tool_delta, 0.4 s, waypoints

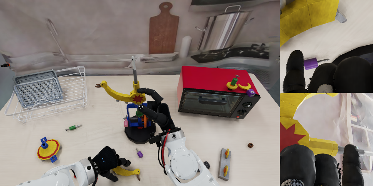R -17 387 330, -76 -65 0, 2 -1 -100, 51, tips -23 -122 197, -14 -193 196, -4 -127 90, 6 -125 86, 10 -127 69. L -107 667 204, 22 96 -15, 53 1 85, 44, tips -36 131 191, -29 182 186, -11 134 94, -1 132 80, 10 126 67. Camera 697, -2 72 69, 100 3 0

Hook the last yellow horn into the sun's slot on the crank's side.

R500500500501501499502t500500500i500501500m500500500r500500500 L504502512500500500499t500500500r500500500
